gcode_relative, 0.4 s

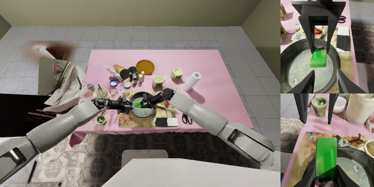R 460 44 173, -11 81 -58, 99 14 0, 30. L 437 115 210, 11 -87 -48, -99 -13 1, 32. Base. Head 0 62. Camera 157 62 930, 46 -1 -89, -1 -100 1

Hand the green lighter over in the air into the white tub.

T1 G91 G1 X0.4 Y-1.4 Z-0.5 A0.0 B0.2 C-0.5 S0.0
T2 G91 G1 X9.6 Y6.6 Z3.4 A0.6 B-0.9 C0.6 S31.3
